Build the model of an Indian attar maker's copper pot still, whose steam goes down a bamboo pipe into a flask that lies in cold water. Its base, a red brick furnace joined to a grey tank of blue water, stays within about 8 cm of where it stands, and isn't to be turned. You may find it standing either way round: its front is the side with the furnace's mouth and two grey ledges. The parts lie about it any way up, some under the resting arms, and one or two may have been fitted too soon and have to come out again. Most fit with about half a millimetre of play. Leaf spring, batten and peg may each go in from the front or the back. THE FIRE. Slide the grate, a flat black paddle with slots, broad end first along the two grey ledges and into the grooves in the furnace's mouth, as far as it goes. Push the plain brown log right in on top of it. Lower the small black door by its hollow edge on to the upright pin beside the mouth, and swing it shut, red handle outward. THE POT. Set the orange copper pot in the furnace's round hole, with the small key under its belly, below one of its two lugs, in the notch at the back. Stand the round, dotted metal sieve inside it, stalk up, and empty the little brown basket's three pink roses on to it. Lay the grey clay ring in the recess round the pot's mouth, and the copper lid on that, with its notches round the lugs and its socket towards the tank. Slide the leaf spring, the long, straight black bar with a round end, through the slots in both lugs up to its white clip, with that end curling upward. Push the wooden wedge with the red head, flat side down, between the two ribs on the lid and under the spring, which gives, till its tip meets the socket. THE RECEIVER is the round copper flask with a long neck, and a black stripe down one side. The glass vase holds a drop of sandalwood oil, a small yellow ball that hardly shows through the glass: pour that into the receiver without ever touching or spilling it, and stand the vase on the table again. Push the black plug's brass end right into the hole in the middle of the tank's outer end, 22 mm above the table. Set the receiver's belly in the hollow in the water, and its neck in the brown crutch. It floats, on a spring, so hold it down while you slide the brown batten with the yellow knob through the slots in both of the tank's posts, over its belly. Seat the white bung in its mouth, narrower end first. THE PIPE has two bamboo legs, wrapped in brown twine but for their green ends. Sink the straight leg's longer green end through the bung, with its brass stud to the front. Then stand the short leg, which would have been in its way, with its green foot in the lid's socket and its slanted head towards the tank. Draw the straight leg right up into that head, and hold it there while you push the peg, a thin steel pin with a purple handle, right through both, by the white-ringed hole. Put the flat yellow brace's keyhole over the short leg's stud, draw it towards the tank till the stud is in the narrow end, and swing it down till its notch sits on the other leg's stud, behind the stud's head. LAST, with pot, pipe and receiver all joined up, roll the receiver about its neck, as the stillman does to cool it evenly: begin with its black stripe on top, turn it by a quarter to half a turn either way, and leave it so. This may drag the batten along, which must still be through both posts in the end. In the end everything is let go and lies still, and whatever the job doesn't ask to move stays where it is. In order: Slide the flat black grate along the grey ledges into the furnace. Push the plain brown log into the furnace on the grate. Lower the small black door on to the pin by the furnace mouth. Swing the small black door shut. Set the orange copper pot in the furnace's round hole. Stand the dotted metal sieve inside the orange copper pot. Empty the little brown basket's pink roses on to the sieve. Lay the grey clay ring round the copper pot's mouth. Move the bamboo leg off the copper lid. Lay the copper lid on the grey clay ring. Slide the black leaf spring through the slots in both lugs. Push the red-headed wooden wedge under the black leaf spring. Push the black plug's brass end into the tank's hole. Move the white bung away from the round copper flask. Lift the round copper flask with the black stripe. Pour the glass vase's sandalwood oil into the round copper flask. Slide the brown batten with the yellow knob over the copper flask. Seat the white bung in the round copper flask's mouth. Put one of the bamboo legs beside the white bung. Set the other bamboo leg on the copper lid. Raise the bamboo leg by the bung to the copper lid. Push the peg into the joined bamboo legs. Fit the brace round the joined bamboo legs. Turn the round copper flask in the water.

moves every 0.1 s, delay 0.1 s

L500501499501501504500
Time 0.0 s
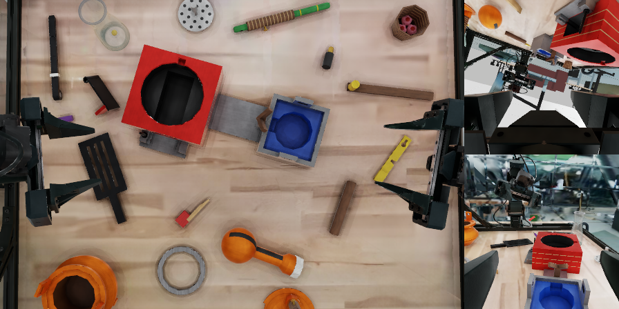C588 R557666257401500515515496599080 L450672255594531512479529593080

L500503498501502508500
L500508492507507514500
L501514488512512519500
L500519481519520522482
L499523479523525524482
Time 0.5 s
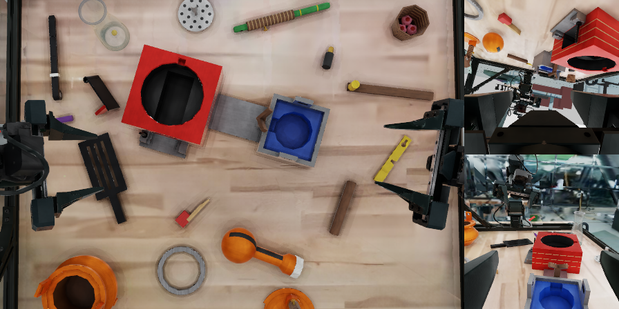C588 R557666257401500515515496599080 L450676252587549506485514598077

L498524475523530525475
L498523476522531525484
L497523476521533525478
L496523477519534525485
L496522478517534525491
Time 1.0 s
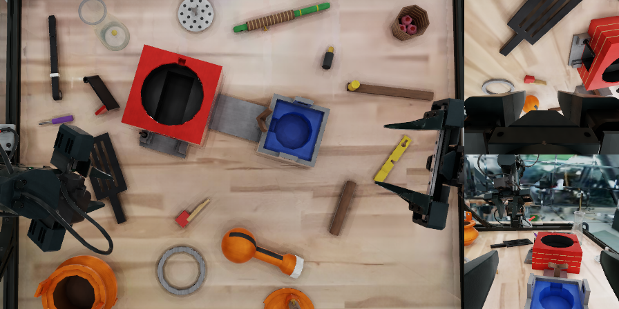C588 R557666257401500515515496599080 L450687240555583493539482590040

L496521477515535524500
L496523479513534523500
L497524480511532522500
L497527485507525517500
L497529488505519513500
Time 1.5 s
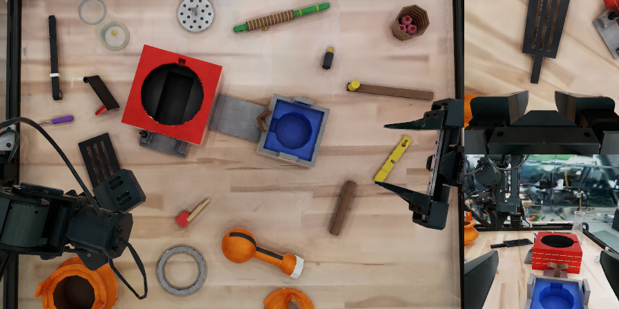C588 R557666257401500515515496599080 L449698230513599493587492549035

L498525494503510508500
L499520496501506504500
L499514499
L499509500
L499504500
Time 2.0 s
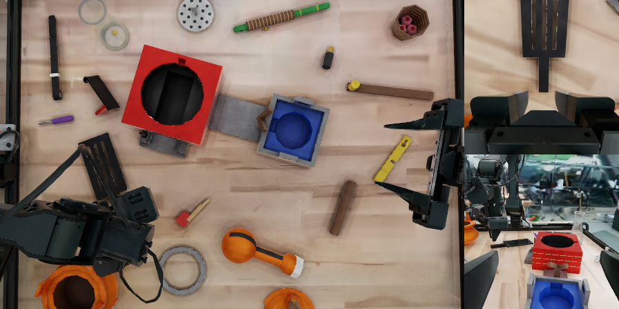C588 R557666257401500515515496599080 L448708228502600495593500536035

L498502500
hold
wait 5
L501507499
L503512499
L502516499
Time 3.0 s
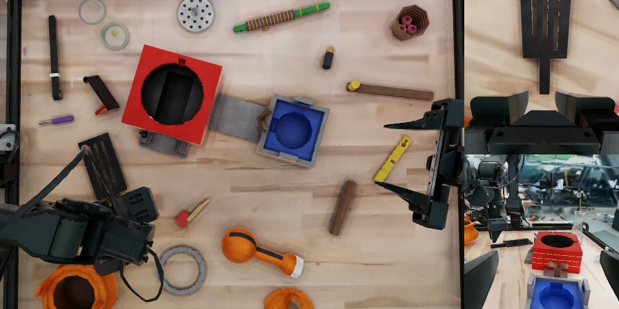C588 R557666257401500515515496599080 L448710227502600495594500535035

L502517499
L500513499
L500508499
L500504500500500500465
L500502501500500500465
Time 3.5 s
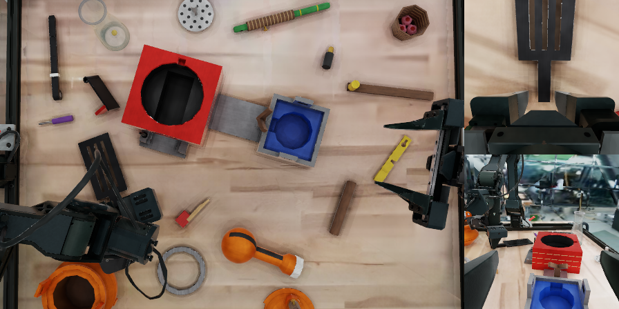C588 R557666257401500515515496599080 L449716227502600495594500535029

L500500501500500500477
L500500500500500500484
L500500499500500500484
L500500501500500500485
L500500500
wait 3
R501499500501500496500 L500494500
R501498499501500493500 L500488500
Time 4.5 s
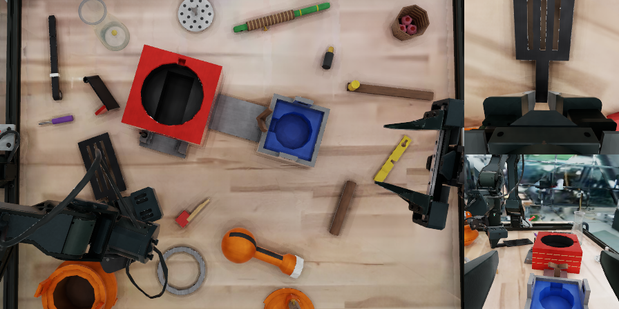C588 R557666257401501515515496599080 L449716227502600495593500536016

R502496498502499483500 L503473499500501499490
R503495496503498476500 L503462498501503500490
R498493496502499476500 L507459496501511499490
R491495494501499478500 L509463496502518499490
R476500492498501489500 L512477494503526499490
